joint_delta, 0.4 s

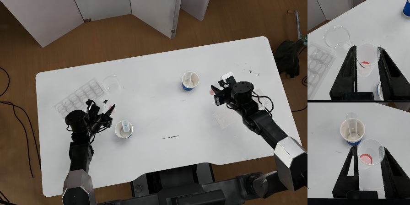R joints 17 102 -74 11 1 0, 419 -202 239, 75 24 -62, 31 -95 1, 29. L joints -1 102 -61 -7 -33 19, 422 233 226, 68 -56 -47, -63 -78 0, 29. Camera 144 105 1210, 25 -5 -97, -18 -98 0

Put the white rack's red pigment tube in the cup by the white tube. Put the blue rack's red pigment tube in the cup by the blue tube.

R531671253569500502489 L393286720420642399489
